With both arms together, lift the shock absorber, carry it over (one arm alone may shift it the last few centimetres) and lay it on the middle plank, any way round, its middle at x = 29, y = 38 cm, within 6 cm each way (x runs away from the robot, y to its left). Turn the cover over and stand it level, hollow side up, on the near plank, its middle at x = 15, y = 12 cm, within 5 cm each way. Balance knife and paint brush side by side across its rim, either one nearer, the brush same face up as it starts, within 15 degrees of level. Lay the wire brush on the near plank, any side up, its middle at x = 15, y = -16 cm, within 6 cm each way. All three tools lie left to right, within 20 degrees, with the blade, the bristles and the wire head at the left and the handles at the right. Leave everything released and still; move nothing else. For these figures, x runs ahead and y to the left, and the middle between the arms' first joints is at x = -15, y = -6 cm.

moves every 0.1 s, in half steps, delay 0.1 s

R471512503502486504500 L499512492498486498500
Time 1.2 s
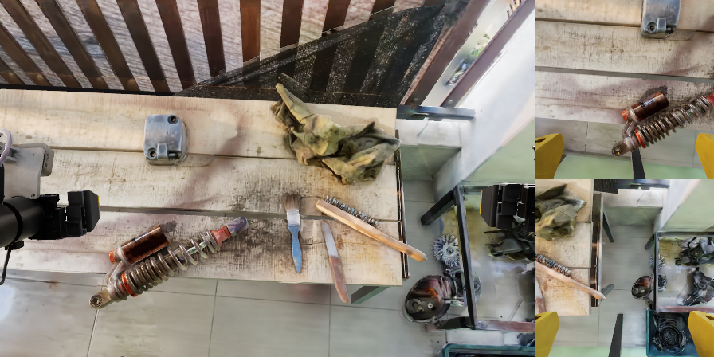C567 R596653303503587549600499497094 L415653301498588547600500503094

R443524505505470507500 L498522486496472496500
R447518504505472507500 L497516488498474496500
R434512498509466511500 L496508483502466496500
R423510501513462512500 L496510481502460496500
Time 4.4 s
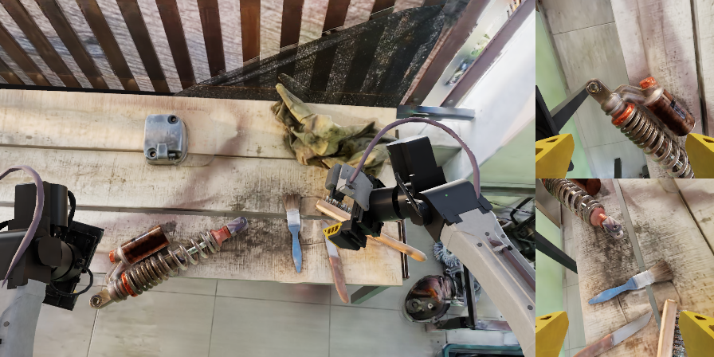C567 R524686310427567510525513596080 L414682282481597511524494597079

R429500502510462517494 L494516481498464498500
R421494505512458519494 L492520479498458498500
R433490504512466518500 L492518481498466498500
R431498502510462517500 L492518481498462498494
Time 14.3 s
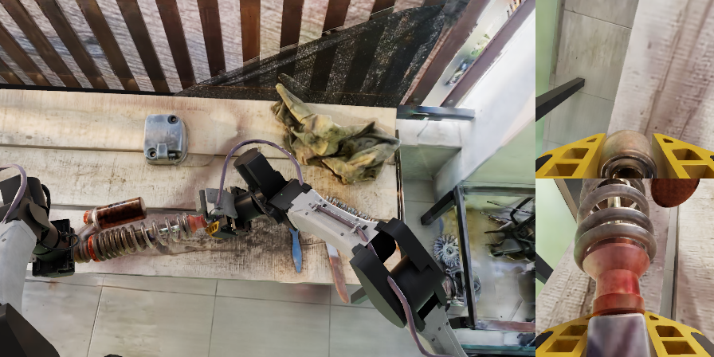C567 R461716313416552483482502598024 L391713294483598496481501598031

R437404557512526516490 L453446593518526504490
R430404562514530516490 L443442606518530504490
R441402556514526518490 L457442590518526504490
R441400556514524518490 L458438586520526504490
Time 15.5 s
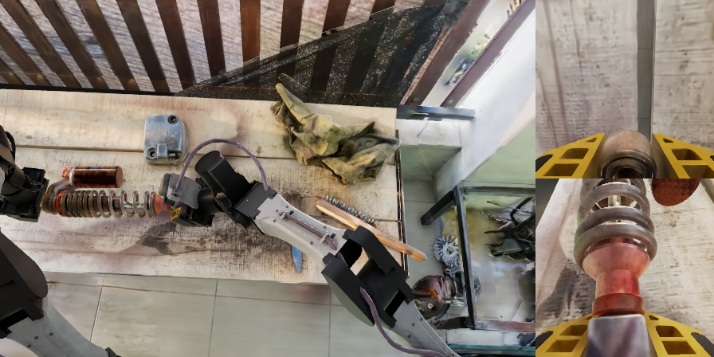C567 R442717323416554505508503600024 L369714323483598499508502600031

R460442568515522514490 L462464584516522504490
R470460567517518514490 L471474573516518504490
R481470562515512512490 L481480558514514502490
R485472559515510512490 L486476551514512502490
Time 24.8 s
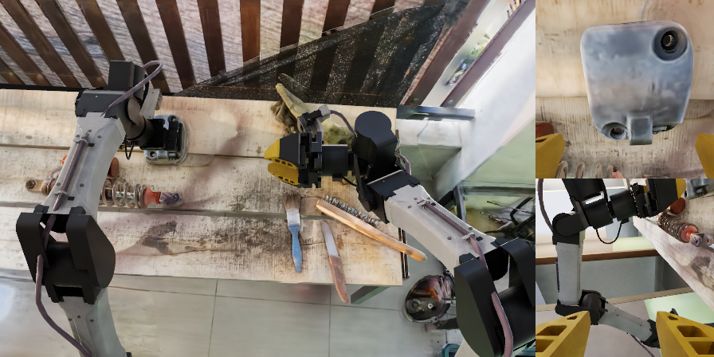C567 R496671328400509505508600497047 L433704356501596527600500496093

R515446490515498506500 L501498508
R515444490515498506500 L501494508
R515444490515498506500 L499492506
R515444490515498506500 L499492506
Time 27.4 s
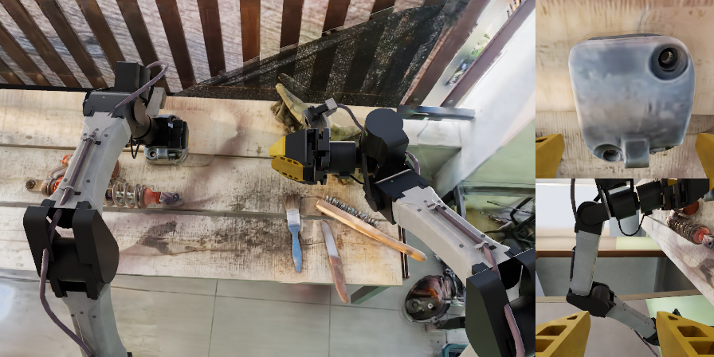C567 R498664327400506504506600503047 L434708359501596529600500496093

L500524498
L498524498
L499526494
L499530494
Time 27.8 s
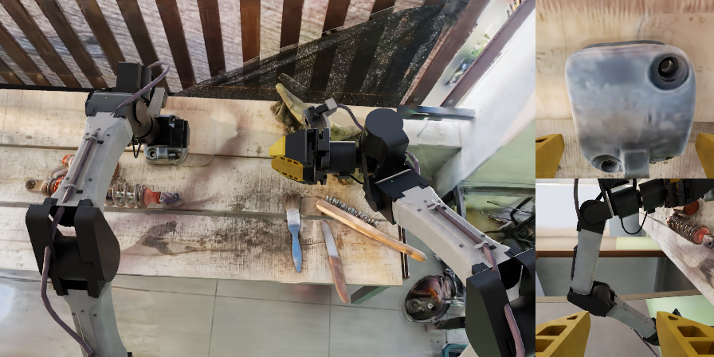C567 R498664327400506504506600503047 L434709361501595530600500496093

L499530492494502501500
L499534490494502501500
L499534492494502501500
L499534490494502501500
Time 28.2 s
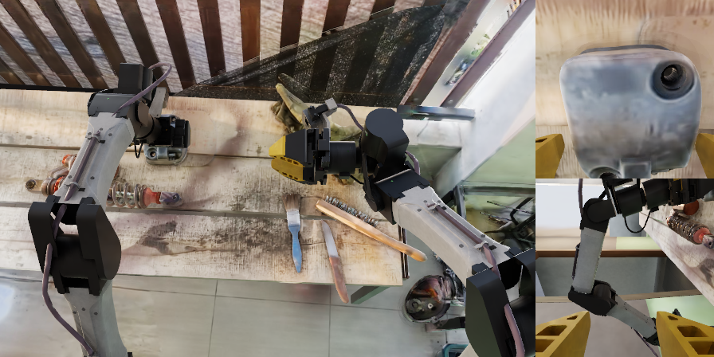C567 R498664327400506504506600503047 L435711362501595531600500496093

L497538490492502501500
L495542487492500501500
L493542487492500503500
L493538487492500503500
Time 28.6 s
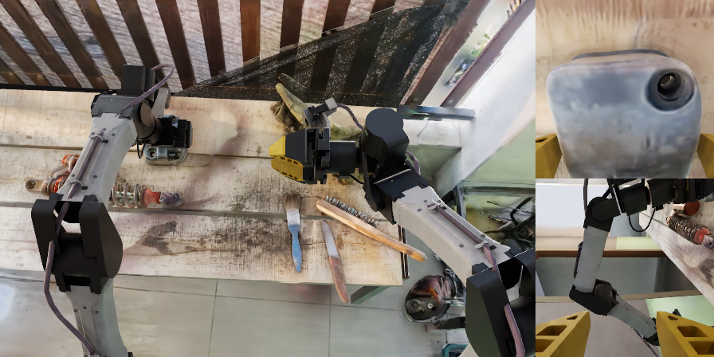C567 R498664327400506504506600503047 L435713363502595531600500496093

L493536489492500503500
L493534489494500501500
L493532491
L493538491494500501500
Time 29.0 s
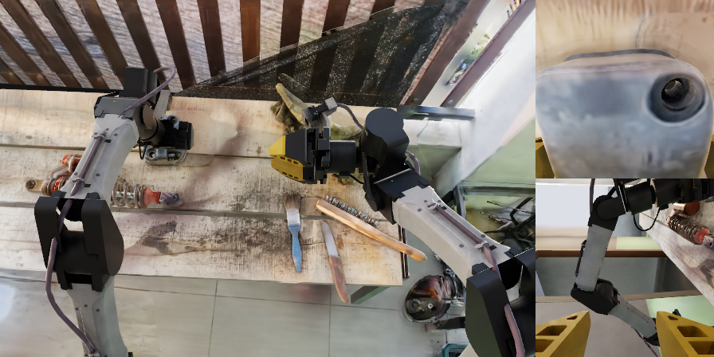C567 R498664327400505504506600503047 L435715363502595531600500496094

L493538487492500501500
L493544489492500501500
L493550489492500501500
L493552489490500503500
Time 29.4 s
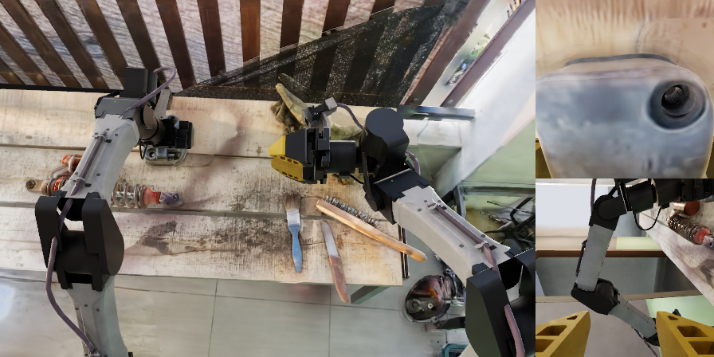C567 R498664327400505504506600503047 L435716364502595532600500496094

L500500500500500500500
hold
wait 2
L500502500500500500460
L500502500500500500460
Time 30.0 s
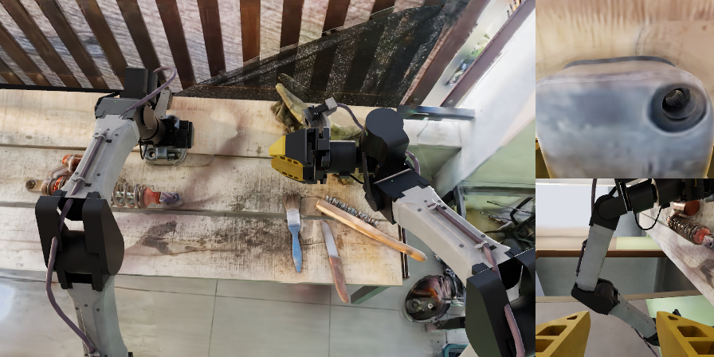C567 R498664327400505504506600503047 L435716364502595532600500496094

L500502500500500500460
L500502500500500500460
L500502500500500500460
L500472502506500501490
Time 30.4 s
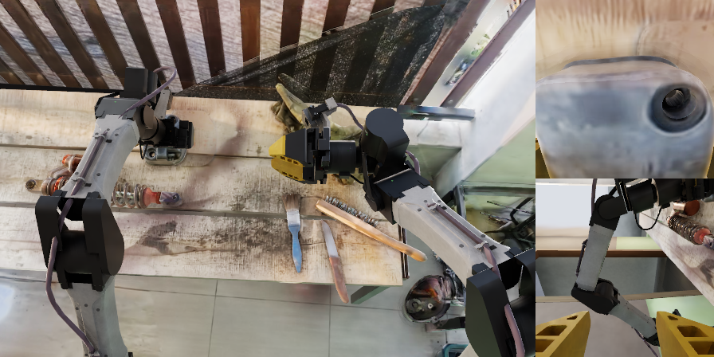C567 R498664327400505504506600503047 L435716364502595532600500496094

L500442504510500499490
L499418506516500500490
L501388508522500499490
L501360510528502499490
L501338512532502498490
L500352514532500498490
L505350507535504496490
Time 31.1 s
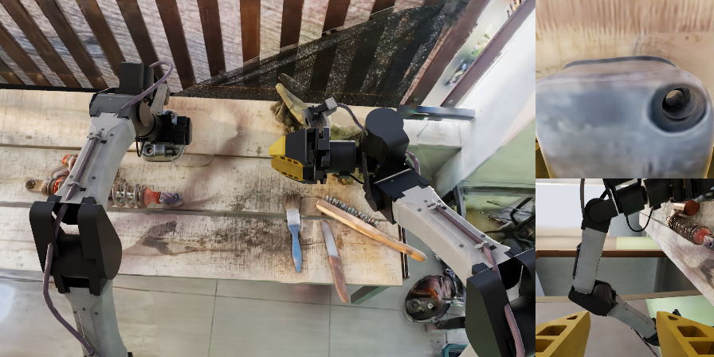C567 R498664327400505504506600503047 L435708365502593536600500496094

L508354497537508494490
L507374495531508494490
R500500502 L513384473533514492490
R498500502 L519400460536520488490
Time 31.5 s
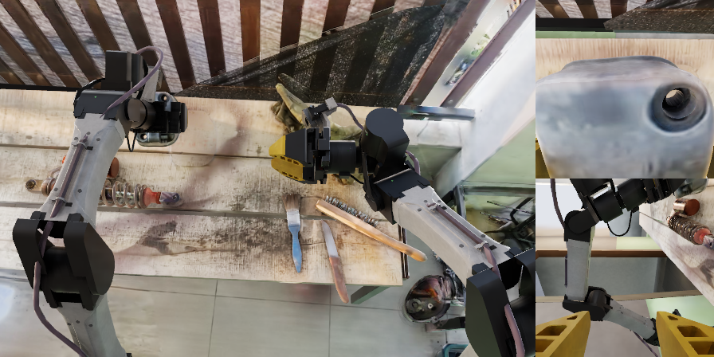C567 R498664327400505504506600503047 L436694366504587549600499495094

R489496505500496500500 L527416439536528484490
R483496508498492500500 L532418429538532482490
R470492513498488498500 L539422424541536481490
R460492514496484498500 L537428424541538481490
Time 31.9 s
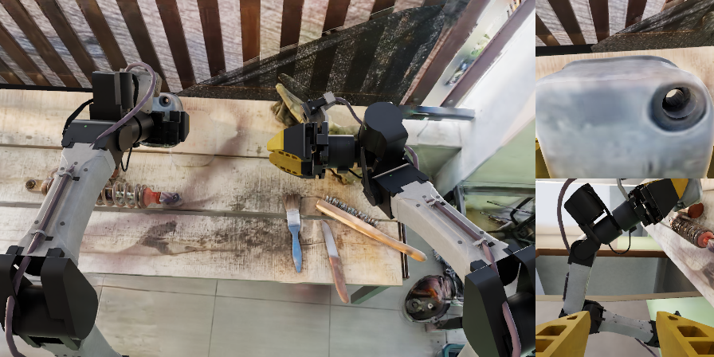C567 R497662329400505503505600504047 L440687360515576563598494483094

R448486518498480500500 L537434422539540480490
R436482515500474500500 L533438421539540480490
R428482510498472500500 L535438420541540481490
R427482506500472500500 L537438420541542479490
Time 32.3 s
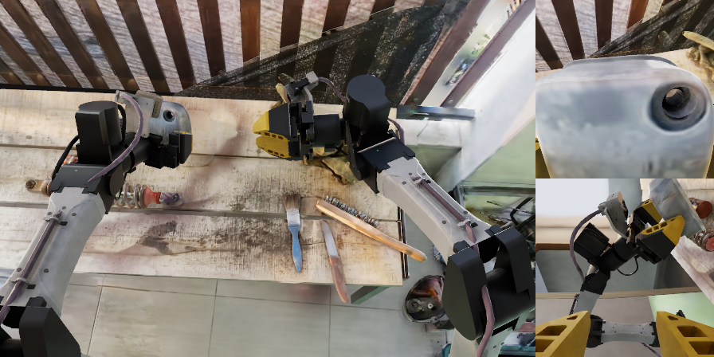C567 R490658336400505495505600504047 L445682350533561572593489466094

R434484498500474500500 L540438418541542479490
R438488493500476500500 L540442418541542481490
R445494486500482500500 L542444414541542481490
R450498480498486500500 L540446412541542481490
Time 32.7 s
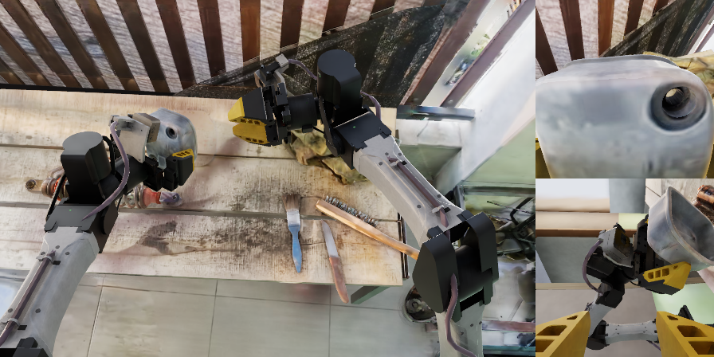C567 R479654338402505483504600505047 L451676339553538575584489447094

R464506480496490500500 L530456433528532487490
R468508478496492498500 L525460437524530487490
R472512479494494497500 L523460440528528487490
R472512479494496497500 L521462438526526487490
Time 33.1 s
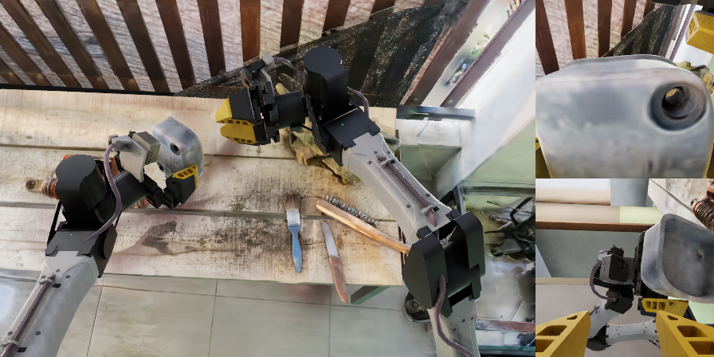C567 R476653337402505480504600506047 L455672332566523572575493434094

R476512481496496498500 L516468448517520490490
R476514483494498497500 L513472453515518492490
R478514485 L511472459515516492490
R479514488494500497500 L509474459515514492490
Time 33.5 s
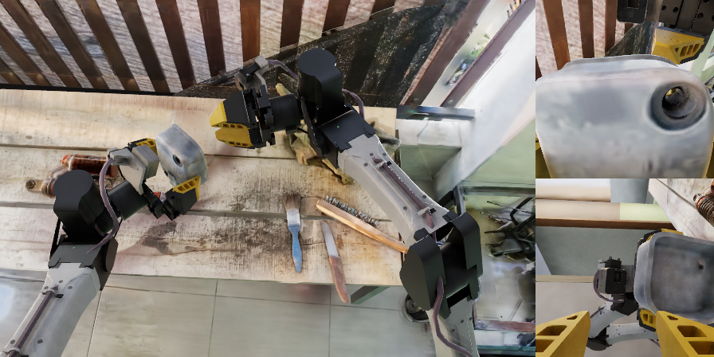C567 R474653335402505479503600507047 L458670328572516568569494428094

R480514486492500497500 L507474460513514493490
R479516488492500497500 L505474460513512493490
R479518488493500495500 L504474462515512494490
R480520486491500495500 L504474462515512494490
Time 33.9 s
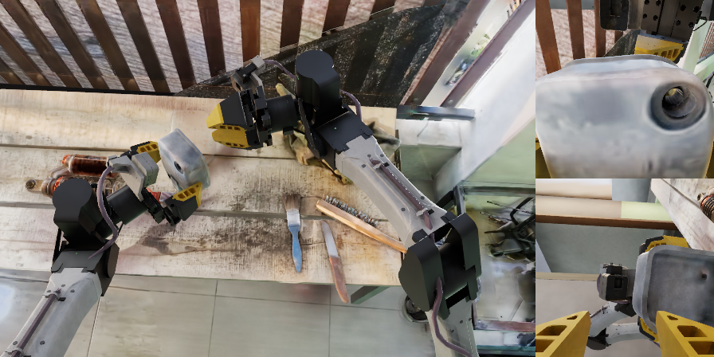C567 R473652334403504478502600508047 L460669325575509565566496425094

R481520488491502495500 L504480466509510495490
R483518490493502495500 L499482472506506499490
R485518492493502495500 L497482475506504499490
R487518492493502495500 L496482479508504499490
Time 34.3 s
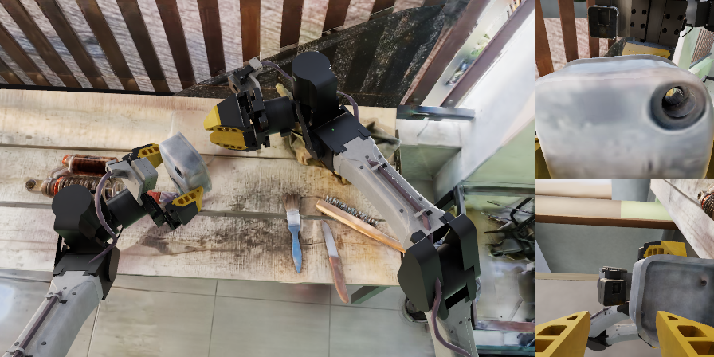C567 R472652333403504478503600508047 L461668323578506563563497422094

R487518492493502495500 L496484479506504501490
R487518492493500495500 L496486481506502501490
R487518492493500495500 L496486481
R487516492493500495500 L494484483506502501490
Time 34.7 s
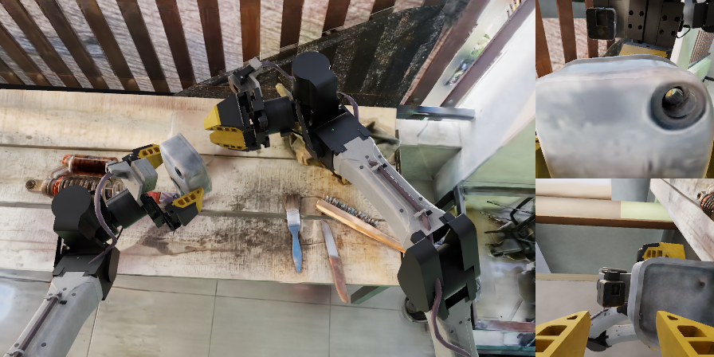C567 R472652333403504478503600507047 L461668323578506562562496422094

R487516490492500497500 L494484483506502501490
R487514492494500497500 L496482483506502501490
R487516492492500497500 L496482483508502501490
R487518490493500495500 L496482483508502501490
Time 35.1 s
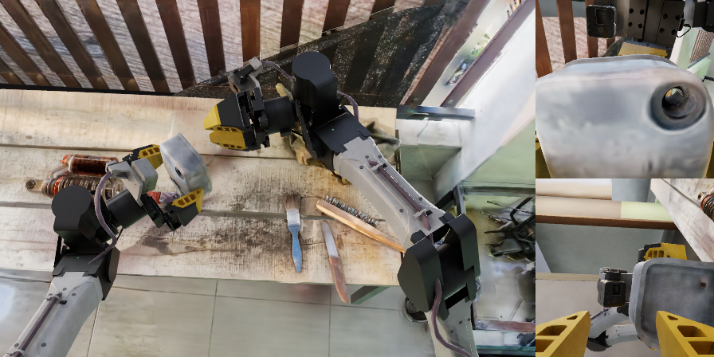C567 R472652333403504478502600508047 L461668323578506562562496422094

R487518490493500495500 L496482483508502499490
R487518490493500495500 L494482483508502499490
R487518492493500495500 L494482483506502501490
R487518490493500495500 L496486483
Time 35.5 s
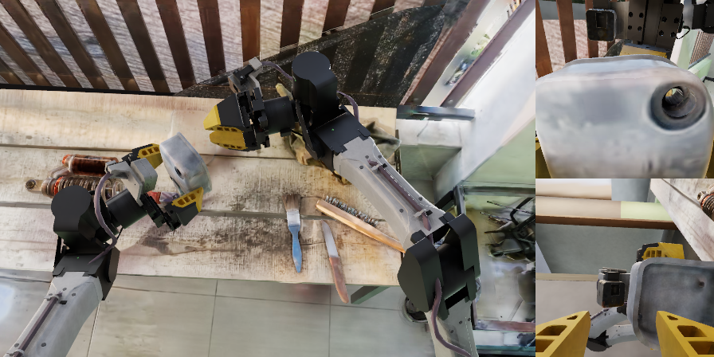C567 R472652333403504478503600507047 L461668323578506562562497422094

R487516492492500497500 L496484483506502501490
R487516492494500497500 L496480483508502501490
R487518490493500495500 L496480483508502501490
R487520490493500495500 L496480483508502501490
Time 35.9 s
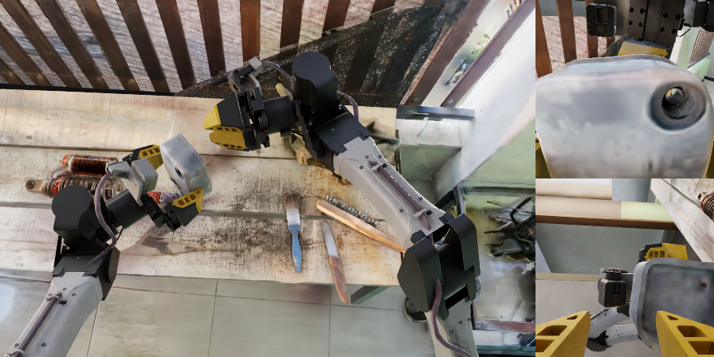C567 R472652333403504478502600508047 L461668323578507562562496422094

R487518490493500495500 L496480483508502501490
R487518492493500495500 L496480483508502501490
R487518492493500495500 L496480483508502501490
R487516490494500497500 L496484485508502501490
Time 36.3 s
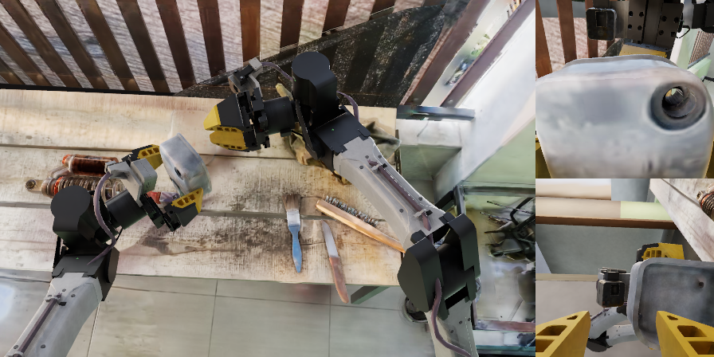C567 R472653333403505478503600507047 L461667322578506562562497422094

R487514492494500497500 L497494490
R487516492494500497500 L499504494
R487518490493500495500 L498504496
R487518490493500495500
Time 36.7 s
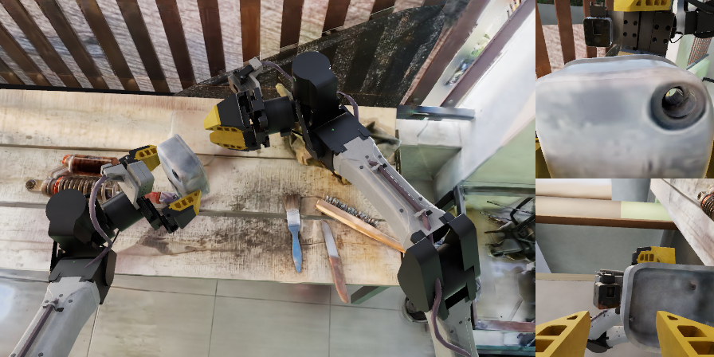C567 R472652333403504478503600508047 L460666321579505562562498421094

R487518492493500495500
R487518492493500495500
R487516490492500497500
R487516492494500497500
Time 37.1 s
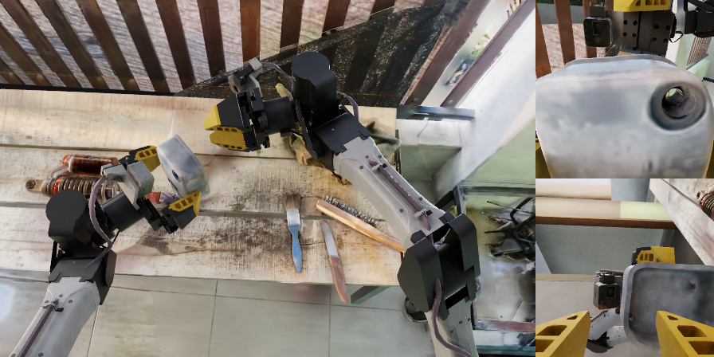C567 R472653333403504478503600507047 L460666321579505562562498421094

R487516492493500495500
R487520490491500495500
R487518490493500495500
R487516492494500497500
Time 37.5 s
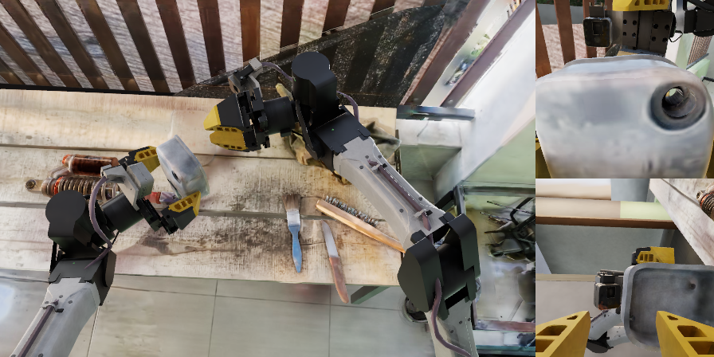C567 R472653333403505478503600507047 L460666321579505562562498421094

R487516492494500497500
R487516490494500497500
R487518492493500495500
R487520490491500495500
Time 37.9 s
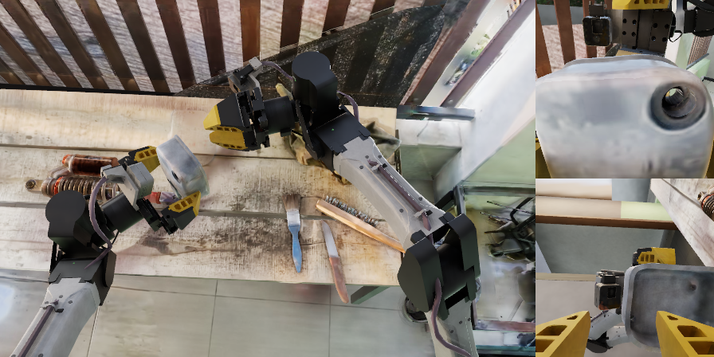C567 R472652333403504478502600508047 L460666321579505562562499421094

R487518490493500495500
R487518490493500495500
R487518492493500495500
R469518476492500497500
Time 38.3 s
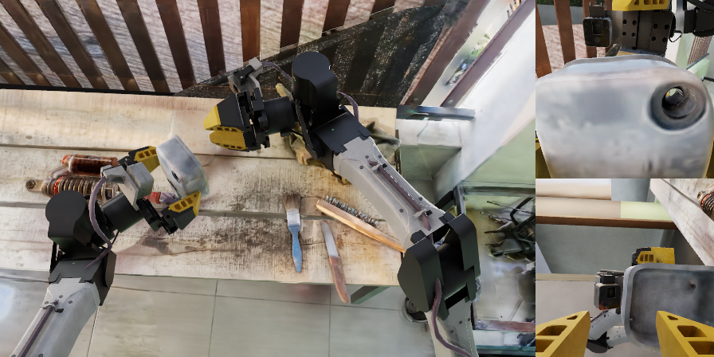C567 R472653333403505478503600507047 L460666321579505562562499421094

R452516464494500497500
R454520464491500495500
R454524464489502493500
R461522471489504495500
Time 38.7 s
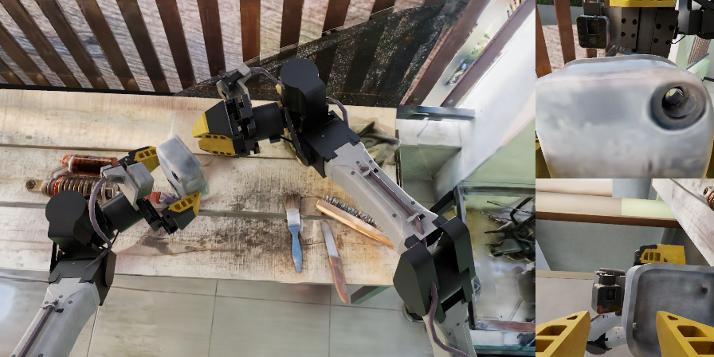C567 R467652329403504476502600509047 L460666321579505562562499421094

R465520476491506495500
R467516474491504495500
R471512476491504495500
R474510479493504495500
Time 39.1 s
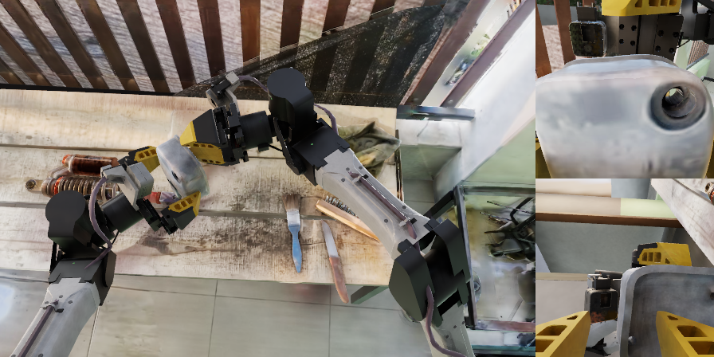C567 R462654326403504477503600507047 L460666321579505562562499421094

R478510479493504495500
R478510479493502495500
R478510477492502497500
R478510479492502497500
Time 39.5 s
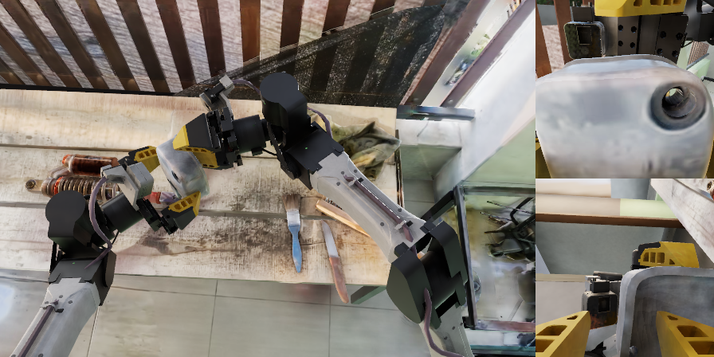C567 R460654325403504477503600508047 L460666321579505562562499421094

R484512482491502495460
R487512486491502495460
R491512489493502495476
R491508489496502496492 L502504502
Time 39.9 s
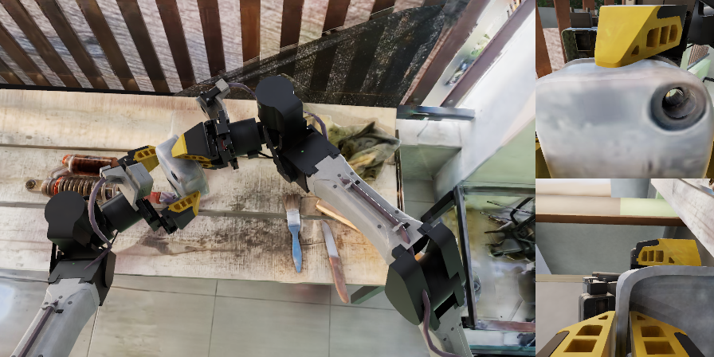C567 R458654323403504477503600505008 L460665321579504562562500421094

R493508491498504498493 L502504502
R493508491500504498494 L502504502
R493510491498504498494
R493508493
R493508491 L502504502
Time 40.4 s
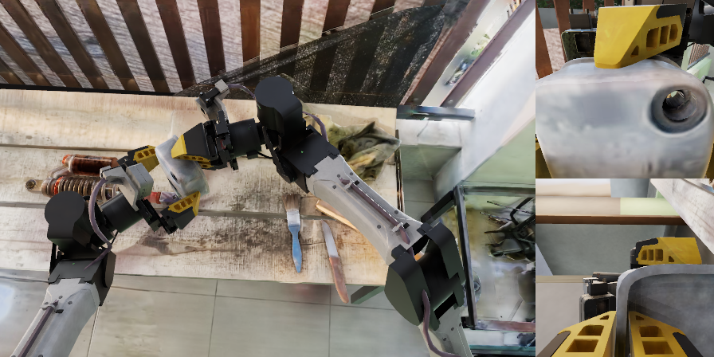C567 R458654323403504477503600504007 L460665321579504562562501421094

R493508491
R493508491
R493508491
R493508493
R493506493
R493504493
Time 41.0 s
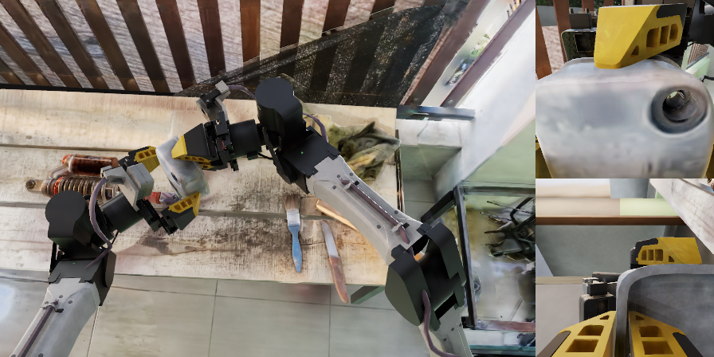C567 R458655323403504477504600503007 L460666321579505561562500421094

R493504491
R493502491
R493502491
R493502491 L498496502
R493502491 L498496502
R493500491 L498496502
R493502491 L500496502
R493502491 L500496500
R493500491 L500496500
R493500491 L500496500
R493500491 L500496500
R493502491 L498496500
R493500491 L498496500
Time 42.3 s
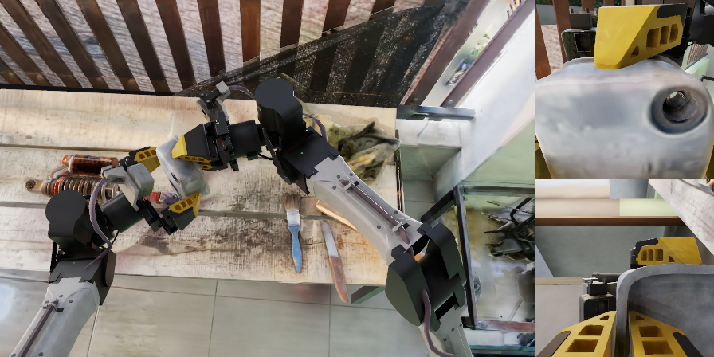C567 R458655323403505478504600503007 L460666321579505561561499421094

R493500491
R493500493 L500496500
R493500493
R493500491
R493500493 L500496500500500500514
R493500493
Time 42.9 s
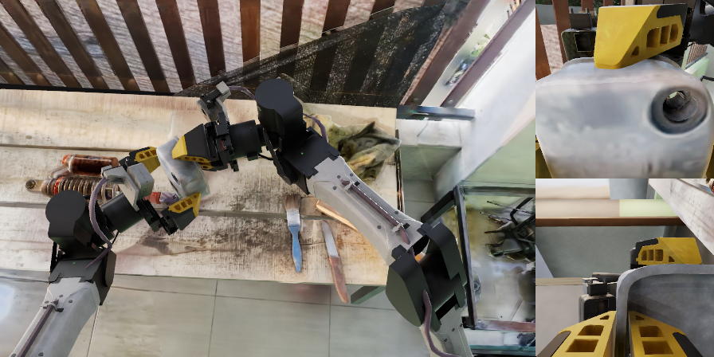C567 R458655323403505478504600502007 L460666321579505561561499421094

R493500491 L500496500
R495498491 L500496500
R499494492 L500496498506500503500
R499492492 L478494481506502503500
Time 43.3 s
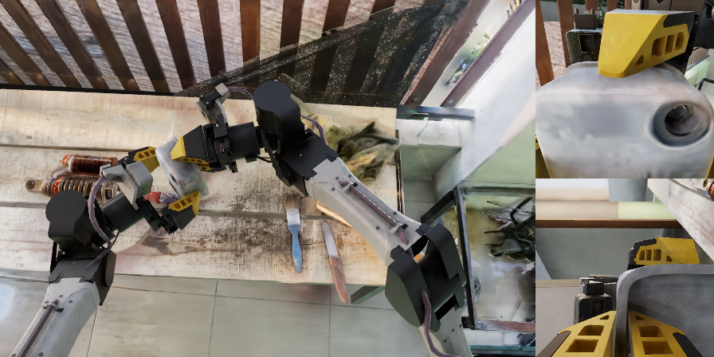C567 R457656323402505479505600504007 L460666321578505562562496422094

R501492492 L454492462506502503500
R505492494 L439494449502500504500
R512492497 L440508445495500507500
R517492496504492498494 L449516452488498513500
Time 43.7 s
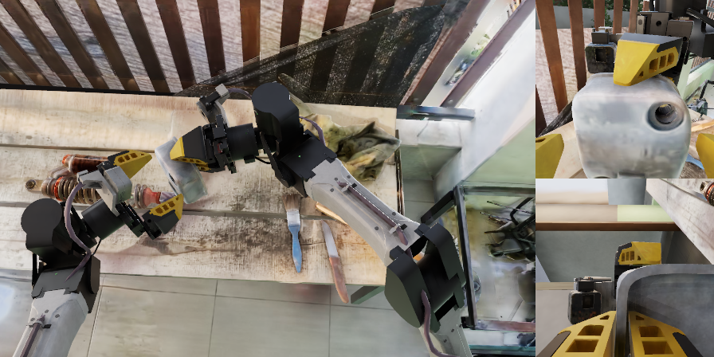C567 R457657324402506481505600504007 L452663317576505565565496424094

R521494496508490497494 L453514456488496517500
R519498490519486496494 L455494471491492525500
R518492486530484497494 L452474482496490532500
R514494482542480499494 L451470490498486538500
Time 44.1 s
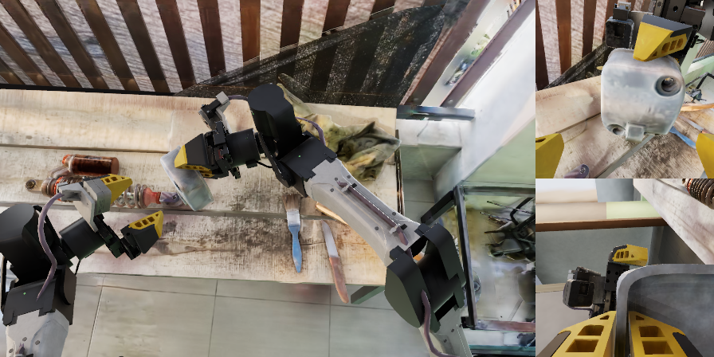C567 R458664322404516478516599503007 L442667309571524567571479433094

R509498477553476498494 L444478496495482542500
R503506474559472499494 L442486497491480543500
R499518478563470499494 L438488499487480543500
R493528477563470497494 L436494501483480542500
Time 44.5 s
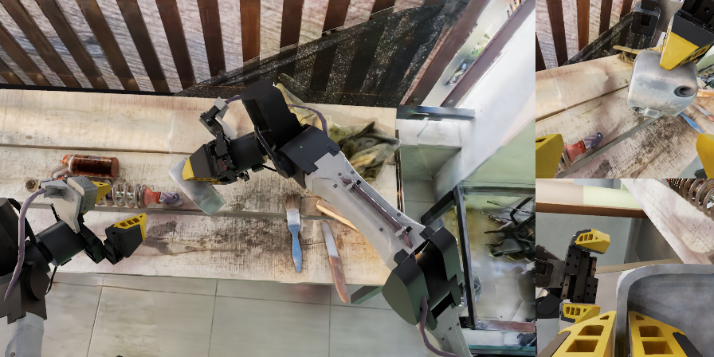C567 R461668318409531473525594522007 L435663306558542570581483443094

R489532475563470497494 L431500502477480540500
R487530474563470497494 L432502500475478539500
R489528475559472497494 L432502498474478537500
R489530477557472497494 L432502496472478537500
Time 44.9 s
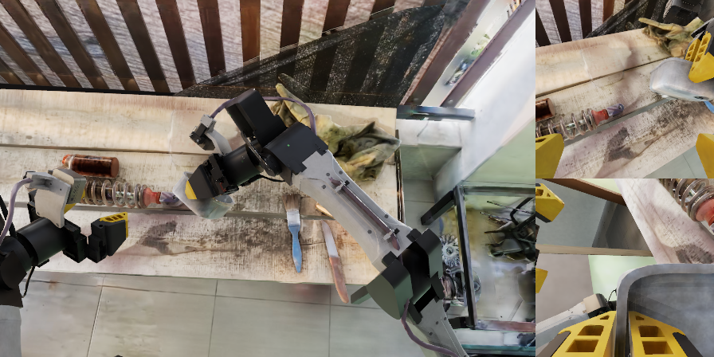C567 R461677313417547471529582550007 L427662305542562567589487457094

R489532477553474494494 L430504496470476535500
R489536477551474492494 L428506494468476535500
R491538477548476489494 L428506492466476534500
R493542475546476485494 L448506496477484526500
